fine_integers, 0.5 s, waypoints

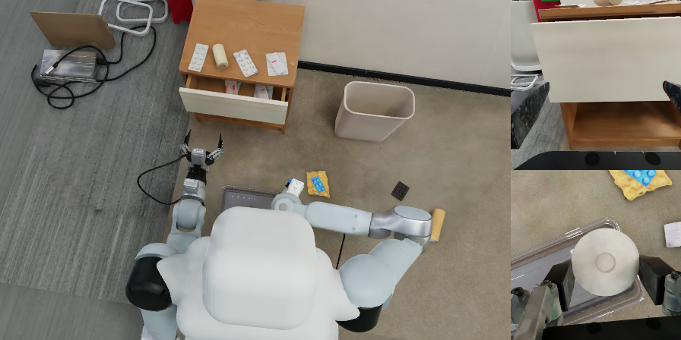R 329 -101 156, 30 -9 -95, -36 -93 -2, 54. L 487 214 385, 100 -3 -8, -3 -100 -3, 101. Camera -5 9 1549, 30 2 -95, 10 -100 1
32873,-10091,15638,30127,-5576,4842,5413,48734,21423,38504,-23114,598,-21256,10140

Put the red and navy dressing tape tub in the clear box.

28034,-9019,15968,30012,-5588,4471,3883,48733,21424,38504,-23114,598,-21256,10140
